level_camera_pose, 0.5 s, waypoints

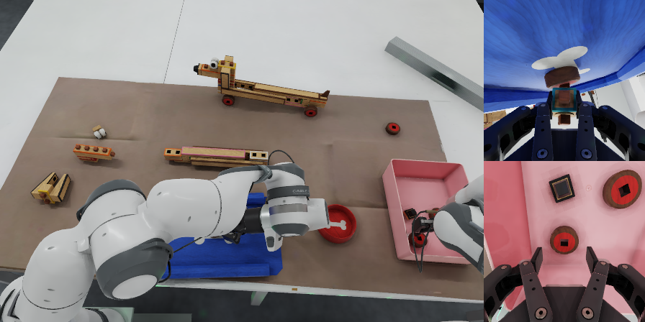R 581 903 288, 0 100 -1, 100 0 -5, 65. L -59 928 318, -87 49 6, -22 -26 -94, 32. Camera 975, 2 86 51, 100 -2 0
R645726322500600499600500495065 L485732329413549506478474406032

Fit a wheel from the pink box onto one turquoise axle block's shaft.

R645726322500600500600500494066 L487733331413549506480474406000
